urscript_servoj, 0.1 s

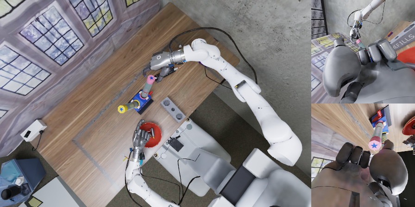R joints -24 -39 -13 -92 -21 23 56, 606 -128 274, -1 40 -92, -95 -30 -12, 63, tips -57 -124 237, -53 -202 238, -17 -140 135, 2 -140 134, 18 -144 125. L joints 63 19 -7 -94 -55 47 -44, 464 106 207, 1 -71 70, 36 -65 -67, 64, tips -69 128 230, -67 204 229, -28 144 137, -6 147 132, 11 152 128. Camera 395 82 1123, 11 -13 -98, -74 -68 0
servoj([-0.4250, -0.6758, -0.2309, -1.6043, -0.3619, 0.3946, 0.9764]) # right
rq_move(83) # right
set_thumb([-0.057, -0.124, 0.237]) # right
set_index([-0.053, -0.202, 0.238]) # right
set_middle([-0.017, -0.140, 0.135]) # right
set_ring([0.002, -0.140, 0.134]) # right
set_little([0.018, -0.144, 0.125]) # right
servoj([1.1014, 0.3308, -0.1163, -1.6377, -0.9670, 0.8163, -0.7651]) # left
rq_move(85) # left
set_thumb([-0.069, 0.128, 0.230]) # left
set_index([-0.067, 0.204, 0.229]) # left
set_middle([-0.028, 0.144, 0.137]) # left
set_ring([-0.006, 0.147, 0.132]) # left
set_little([0.011, 0.152, 0.128]) # left

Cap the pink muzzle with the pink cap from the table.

servoj([-0.3588, -0.7084, -0.1944, -1.6088, -0.2908, 0.3773, 1.0639]) # right
rq_move(76) # right
set_index([-0.053, -0.201, 0.238]) # right
rq_move(79) # left
set_index([-0.067, 0.203, 0.229]) # left
